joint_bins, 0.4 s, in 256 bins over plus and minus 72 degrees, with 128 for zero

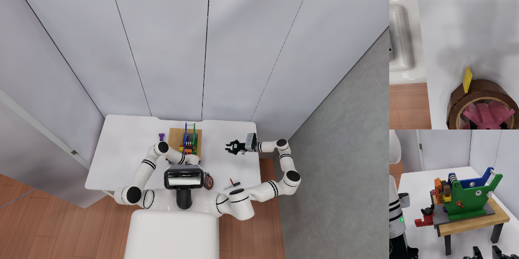R joints 30 53 51 61 -27 72 -101, 368 -226 273, 20 80 -57, 97 -22 2, 20. L joints -97 -111 -7 -74 96 -37 170, 211 -105 56, 0 -27 -96, 100 -2 0, 33. Camera -178 -48 1465, 48 2 -88, 6 -100 0

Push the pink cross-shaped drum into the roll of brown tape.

128 128 128 128 128 128 128 94 130 125 130 132 129 130 130 0
